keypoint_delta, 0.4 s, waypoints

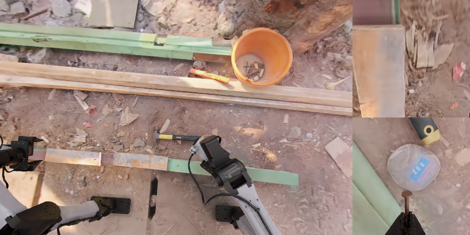R 122 732 -17, -4 98 19, 60 -13 79, 4. L -595 711 -1, 2 98 18, 6 -18 98, 86. Camera 914, -3 98 19, 100 3 0

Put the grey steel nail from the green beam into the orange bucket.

R575459541477464595480462577 L500499500501499504500501495
